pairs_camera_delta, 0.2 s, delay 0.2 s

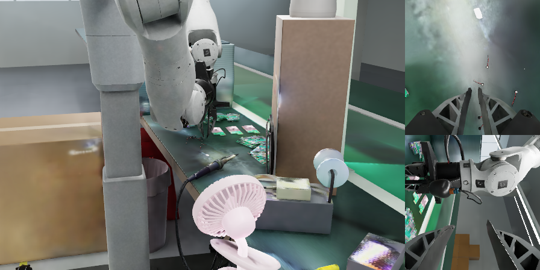R 22 -135 1147, 30 -29 91, 1 -95 -30, 47. L 12 0 1341, 3 98 19, -100 4 -8, 14. Camera 450, 0 -95 -31

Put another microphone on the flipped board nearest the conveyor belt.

R: position x=+0 y=+0 z=+0 grip=-1 | L: position x=-19 y=+15 z=-21 rotation rx=-0.7 ry=+1.6 rz=+1.4
